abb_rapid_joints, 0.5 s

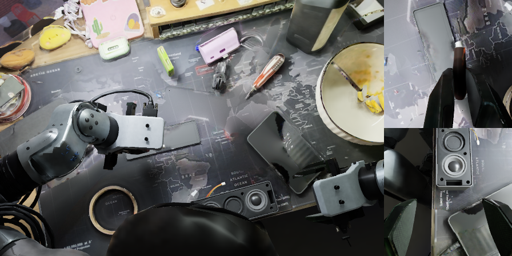R joints -19 -85 30 -9 26 -23 71, 150 -169 98, -23 60 -76, 93 36 0, 63. L joints -37 69 -35 -33 -18 49 -58, 205 111 64, 0 -46 -89, -100 -4 2, 12. Camera 120 16 727, 19 2 -98, 13 -99 0
T_ROB_R: MoveAbsJ [-19.0,-85.1,29.8,-9.2,25.8,-23.1,71.4], vmax, fine, tool0;
T_ROB_R: g_MoveTo 63.0;
T_ROB_L: MoveAbsJ [-36.8,69.0,-34.5,-33.0,-18.0,49.3,-57.9], vmax, fine, tool0;
T_ROB_L: g_MoveTo 12.5;

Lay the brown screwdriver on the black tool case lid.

T_ROB_R: g_MoveTo 63.3;
T_ROB_L: MoveAbsJ [2.2,80.0,1.5,-29.6,-27.2,36.5,-53.2], vmax, fine, tool0;
T_ROB_L: g_MoveTo 0.0;
